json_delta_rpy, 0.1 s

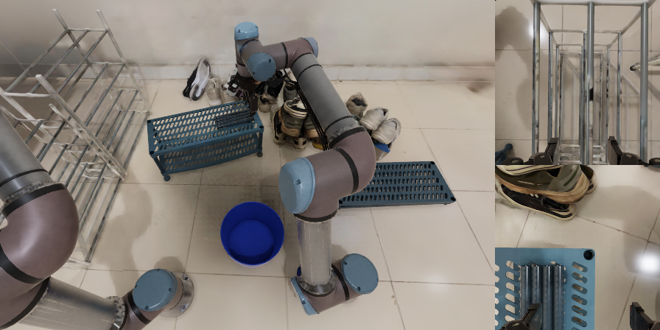R 629 -18 341, 0 -1 -100, -97 -23 0, 87. L 338 739 510, 0 0 -100, 10 99 0, 52. Camera -96 24 1000, 56 -2 -83, -7 -100 -2

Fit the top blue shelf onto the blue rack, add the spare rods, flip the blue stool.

{"done": true}
